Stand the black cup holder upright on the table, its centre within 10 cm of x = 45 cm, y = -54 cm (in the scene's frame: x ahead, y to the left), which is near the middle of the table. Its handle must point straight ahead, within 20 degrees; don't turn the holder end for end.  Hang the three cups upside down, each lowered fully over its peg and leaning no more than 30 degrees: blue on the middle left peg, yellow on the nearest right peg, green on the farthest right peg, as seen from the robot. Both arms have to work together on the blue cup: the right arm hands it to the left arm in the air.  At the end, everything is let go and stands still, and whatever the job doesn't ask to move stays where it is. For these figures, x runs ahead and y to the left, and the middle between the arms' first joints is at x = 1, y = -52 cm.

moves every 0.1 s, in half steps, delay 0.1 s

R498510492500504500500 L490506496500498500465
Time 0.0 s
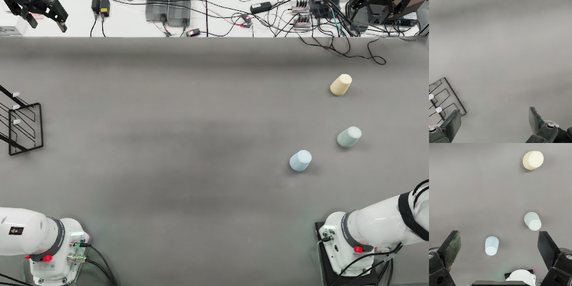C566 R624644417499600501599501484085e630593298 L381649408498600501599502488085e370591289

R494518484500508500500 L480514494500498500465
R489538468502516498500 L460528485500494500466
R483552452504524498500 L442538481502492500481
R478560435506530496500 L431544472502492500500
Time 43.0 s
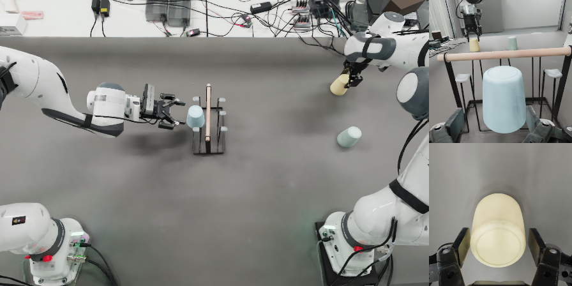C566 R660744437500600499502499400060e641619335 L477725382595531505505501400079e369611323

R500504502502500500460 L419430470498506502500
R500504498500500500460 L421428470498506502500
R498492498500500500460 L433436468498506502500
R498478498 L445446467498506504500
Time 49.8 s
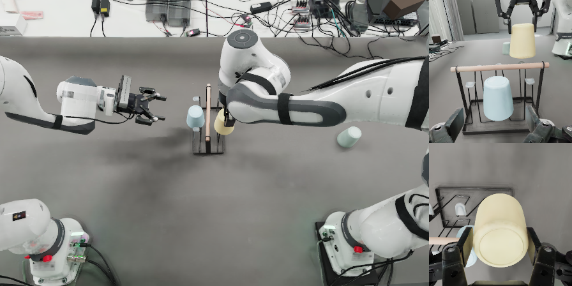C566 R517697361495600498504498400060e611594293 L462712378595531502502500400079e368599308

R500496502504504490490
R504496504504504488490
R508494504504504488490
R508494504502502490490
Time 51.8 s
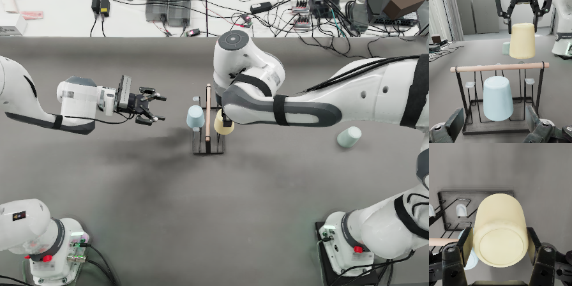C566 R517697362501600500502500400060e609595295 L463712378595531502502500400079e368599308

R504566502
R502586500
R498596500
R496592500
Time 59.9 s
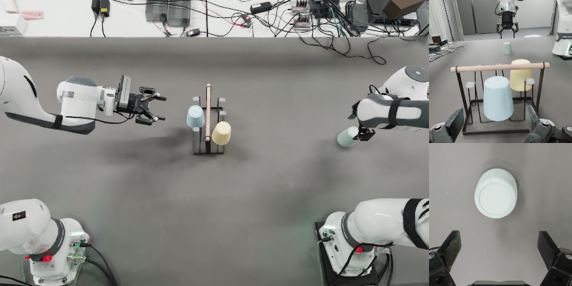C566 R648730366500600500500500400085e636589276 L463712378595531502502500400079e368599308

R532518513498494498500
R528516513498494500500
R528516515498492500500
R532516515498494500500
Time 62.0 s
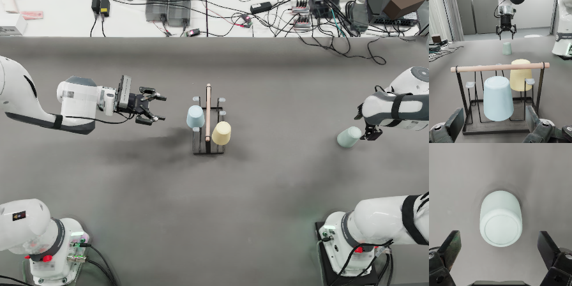C566 R656734368500600499503499400085e637589283 L463712378595531502502500400079e368599308

R496496498
R496496498
R496496498
R496496498
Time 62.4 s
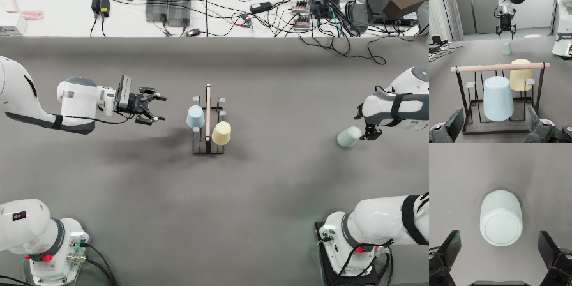C566 R656734369500600499502499400085e637589283 L463712378595531502502500400079e368599308

R496496498
R496496498
R496496498
R496496498
R496496498
R496496496
R496498496
R496500494
R496502494
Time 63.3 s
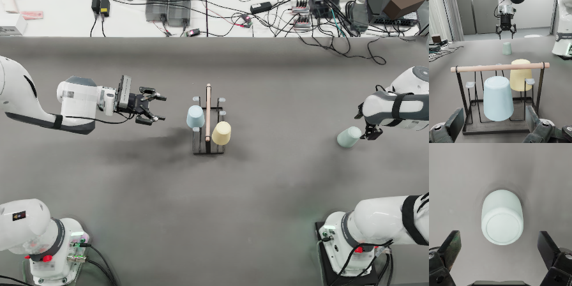C566 R655733369500600500502500400085e637589282 L463712378595531502502500400079e368599308

R498502496
hold
R498510500
R500522502
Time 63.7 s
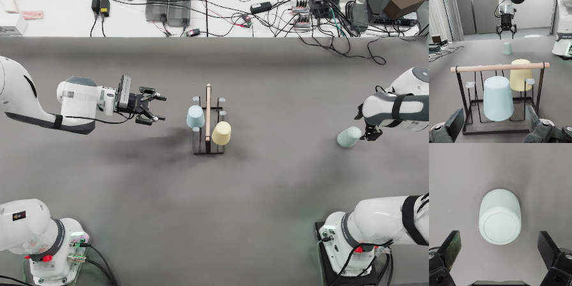C566 R655733368500600500503500400085e637589282 L463712378595531502502500400079e368599308

R500540502
R500558504
R502566506
R506570508
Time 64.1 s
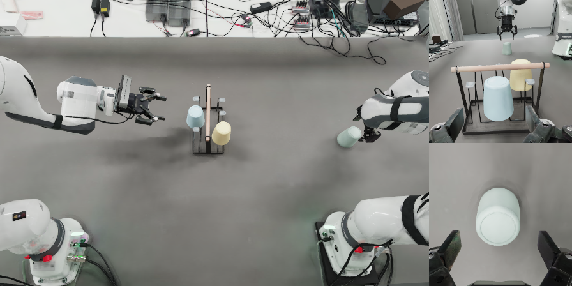C566 R654737367499600501502501400085e637590284 L463712378595531502502500400079e368599308

R506556510
R506542512
R506530512
R506522514
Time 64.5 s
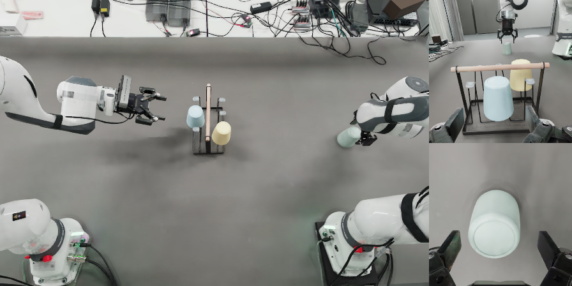C566 R654741366499600500502500400085e637590288 L463712378595531502502500400079e368599308

R506518516498500498460
R506518514498500498460
R506518514498500498460
R506516512498500498460
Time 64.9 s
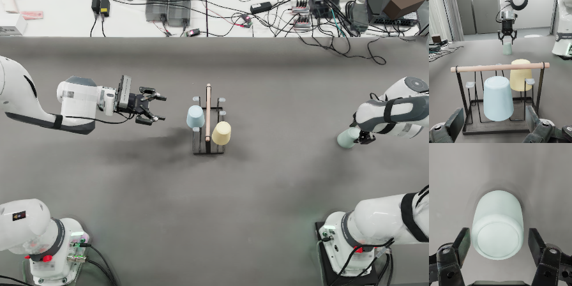C566 R655742367499600500503500400059e637590289 L463712378595531502502500400079e368599308

R506512510498500498460
R506512510498500498460
R506512510498500498460
R506512510
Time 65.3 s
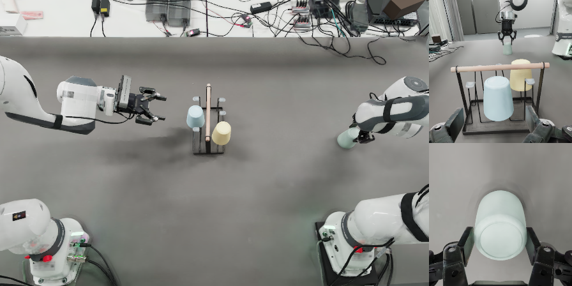C566 R655742367499600500503500400059e637591290 L463712378595531502502500400079e368599308

R506512508
R506512508
R506512508
R504500510
R502486510
R484454514
R464422515
R428396514
R402378512
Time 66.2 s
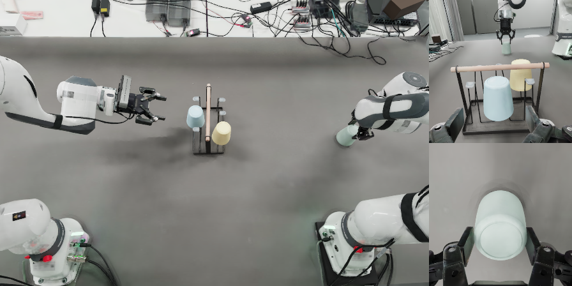C566 R650737371499600500504500400059e636590287 L463712378595531502502500400079e368599308

R386372507
R382374503
R384380503500506496490
R386386505500506498490
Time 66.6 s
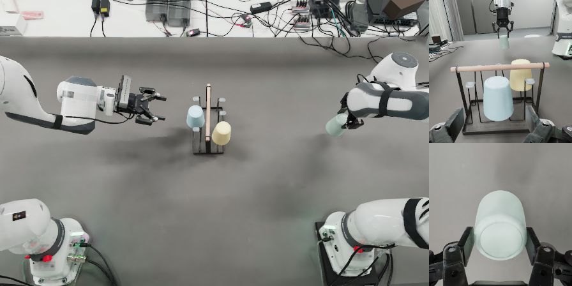C566 R630721375499600500506500400059e633589276 L463712378595531502502500400079e368599308

R388390507498508498490
R390392509498508498490
R400402510498508498490
R410410508498508496490
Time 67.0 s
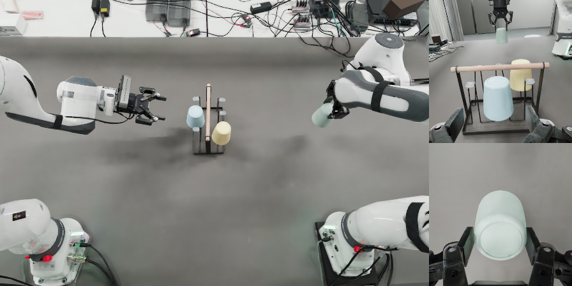C566 R611707378498600501506501400059e632588271 L463712378595531502502500400079e368599308

R422426506498508496490
R428438504498508496490
R430454506498510496490
R428464510496510496490
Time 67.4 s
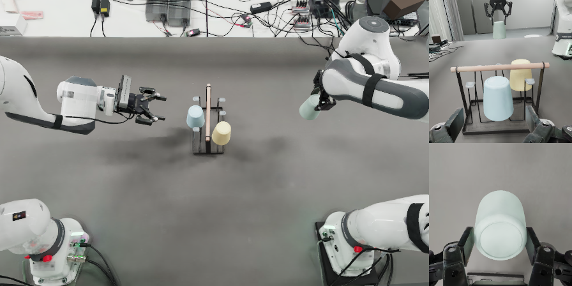C566 R596698379498600502507502400059e630588271 L463712378595531502502500400079e368599308

R424478514496510496490
R422488518494508496490
R419496520494508496490
R419500522494510496490
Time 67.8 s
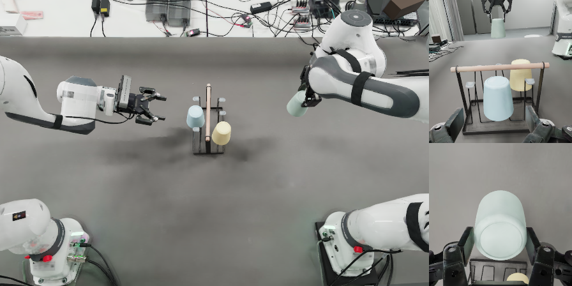C566 R583695381498600502507502400059e628589275 L463712378595531502502500400079e368599308

R419500524494510496490
R419498524494510496490
R419496526494508494490
R421496526496508494490
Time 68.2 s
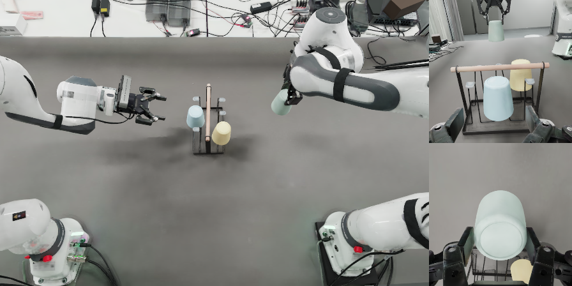C566 R568696383497600501506501400059e624589283 L463712378595531502502500400079e368599308

R421496528496508492490
R425496530498508492490
R427496532498508490490
R431496534500508488490
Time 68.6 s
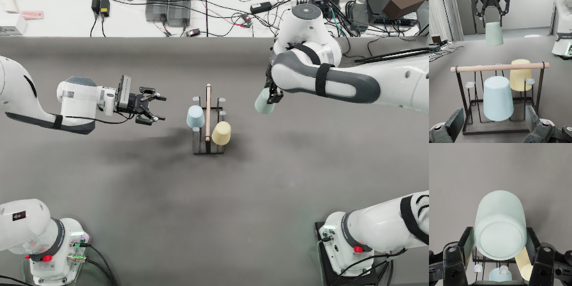C566 R552697385495600499506500400059e620592291 L463712378595531502502500400079e368599308

R431496536500508488490
R431496538500508488490
R431496540502508488490
R431496542502508488490
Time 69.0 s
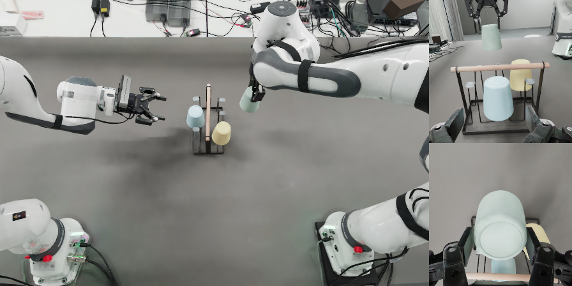C566 R538697387495600498506499400059e615595299 L463712378595531502502500400079e368599308

R431496542502508488490
R437496542502508488490
R459494539502508488490
R469494539504508488490
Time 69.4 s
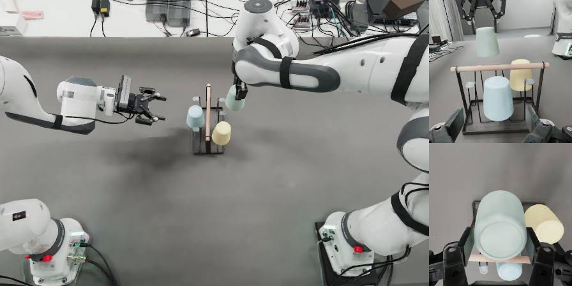C566 R525698389495600497507498400059e609599306 L463712378595531502502500400079e368599308

R479492538504508488490
R483490534504510488490
R487490532504510488490
R493490530506508488490
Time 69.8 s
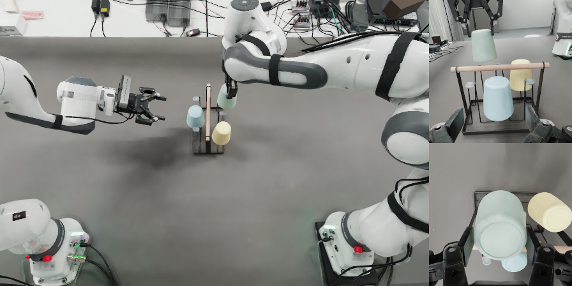C566 R518698390495600497506497400059e606603310 L463712378595531502502500400079e368599308

R503490530506508488490
R507490528506508488490
R509490528506510488490
R507490528506510488490
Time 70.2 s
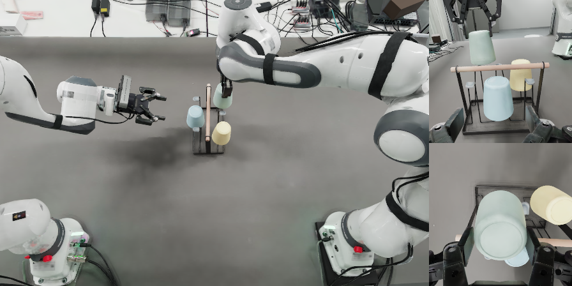C566 R515698391495600497507497400059e604605312 L463712378595531502502500400079e368599308

R505492526506508488490
R507492526504508488490
R513492526504508488490
R519490526506510488490
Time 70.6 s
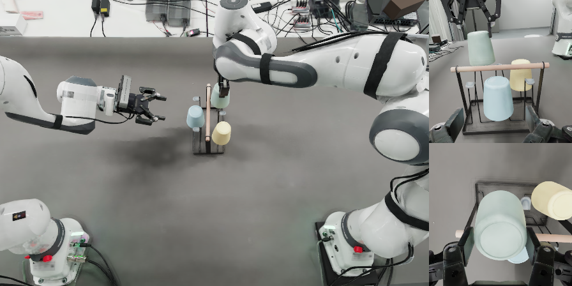C566 R513698391495600497507497400059e602606313 L463712378595531502502500400079e368599308

R521490527506510488490
R521490525506510490490
R521490525506508490490
R520492520506506490490
